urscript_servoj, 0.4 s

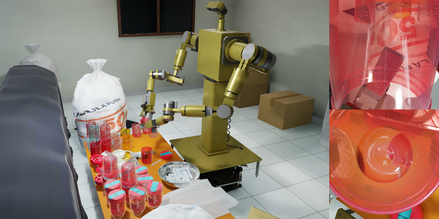R joints -72 93 -144 94 17 -66 -140, 501 -9 268, 30 57 -76, 35 -81 -47, 70. L joints -113 -87 133 -68 -74 48 -109, 501 -6 241, 10 -87 -48, 99 12 1, 69. Camera 989 1675 997, -32 -88 -34, -94 34 0
servoj([-1.2622, 1.6153, -2.5072, 1.6392, 0.3001, -1.1533, -2.4365]) # right
rq_move(39) # right
servoj([-1.9778, -1.5220, 2.3297, -1.1882, -1.2911, 0.8349, -1.9087]) # left
rq_move(43) # left

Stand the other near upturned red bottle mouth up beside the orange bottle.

servoj([-1.2631, 1.6086, -2.5015, 1.6561, 0.3057, -1.1637, -2.4389]) # right
rq_move(62) # right
servoj([-1.9755, -1.5043, 2.3352, -1.2180, -1.2885, 0.8414, -1.9388]) # left
rq_move(1) # left
